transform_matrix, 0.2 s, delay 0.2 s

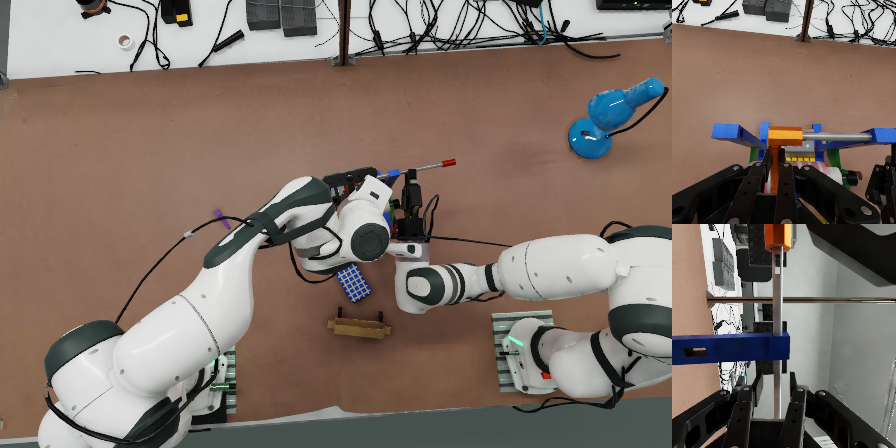R 484 -140 280, 99 -6 14, -14 -1 99, 36. L 444 27 272, 46 5 -89, 12 -99 1, 14. Camera 237 72 1203, 14 -1 -99, -7 -100 0
right matrix: 0.053 -0.140 0.989 0.484 0.998 -0.015 -0.056 -0.140 0.022 0.990 0.139 0.280; gripper: 0.036
left matrix: 0.880 0.120 0.460 0.444 0.111 -0.993 0.047 0.027 0.462 0.009 -0.887 0.272; gripper: 0.014

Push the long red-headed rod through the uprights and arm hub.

right matrix: 0.056 -0.139 0.989 0.488 0.998 -0.024 -0.060 -0.171 0.032 0.990 0.138 0.289
left matrix: 0.880 0.121 0.459 0.444 0.111 -0.993 0.049 0.027 0.462 0.008 -0.887 0.272; gripper: 0.000
